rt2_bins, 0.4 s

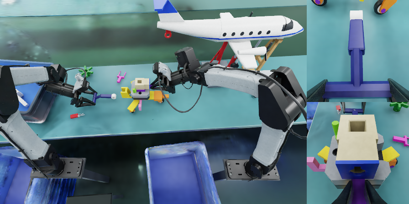R 325 4 135, -1 87 -50, 100 2 0, 14. L 310 296 55, 2 -81 -59, -99 -9 9, 64. Camera -85 -3 714, 49 1 -87, 1 -100 -1

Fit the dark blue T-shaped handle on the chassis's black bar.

0 128 128 128 128 128 128 255 132 121 123 118 124 122 119
